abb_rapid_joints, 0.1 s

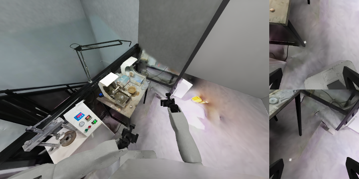R joints 5 -8 1 97 0 -41 0, 599 -278 213, 78 -6 -63, 2 -99 13, 89. L joints 5 50 -68 -117 60 22 -46, 306 81 149, 53 -23 -81, -40 -92 0, 89. Torso joints -100. Base. Camera 159 59 943, 63 -1 -78, 0 -100 1
T_ROB_R: MoveAbsJ [5.2,-8.2,0.6,96.7,-0.5,-40.7,0.1], vmax, fine, tool0;
T_ROB_R: g_MoveTo 89.2;
T_ROB_L: MoveAbsJ [5.0,49.5,-68.4,-117.0,59.9,22.2,-46.0], vmax, fine, tool0;
T_ROB_L: g_MoveTo 89.2;
Set_torso [-100.0];
Set_base [0.0,0.0,0.0];

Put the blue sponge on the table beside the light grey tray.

T_ROB_R: g_MoveTo 89.1;
Set_base [7.7,-6.3,0.8];
